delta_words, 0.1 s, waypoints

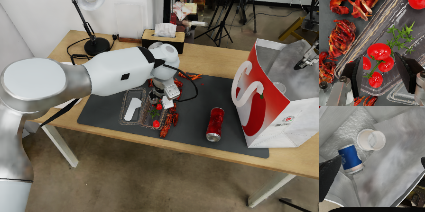R 439 416 487, 3 94 33, 67 -26 69, 98. L 0 701 530, -3 98 21, -90 6 -43, 40. Camera 753, 0 80 59, 100 0 0

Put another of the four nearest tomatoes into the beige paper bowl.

R right 1 down 1 tipnear 1 open 1 L left 2 down 26 away 4 tipaway 0 close 5
